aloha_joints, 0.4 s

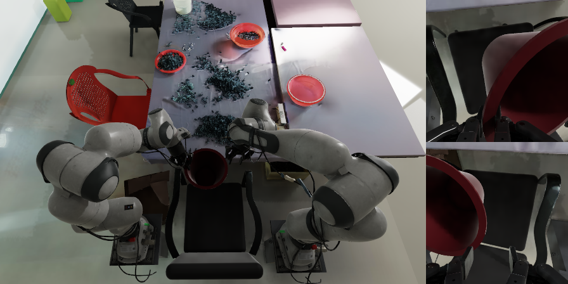R joints 4 -9 27 -139 28 118 9, 298 -93 706, -33 20 -92, 8 -97 -24, 51. L joints 10 -4 -39 -148 -38 125 7, 290 148 633, -38 -34 -86, -2 -93 37, 17. Camera -169 -19 1756, 48 3 -88, 4 -100 -1
[0.168, -0.072, -0.674, -2.588, -0.665, 2.179, 0.125, 0.19, 0.063, -0.149, 0.480, -2.431, 0.491, 2.060, 0.162, 0.57]

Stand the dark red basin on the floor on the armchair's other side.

[0.154, -0.070, -0.685, -2.578, -0.689, 2.183, 0.097, 0.00, 0.063, -0.149, 0.480, -2.431, 0.491, 2.060, 0.162, 0.57]
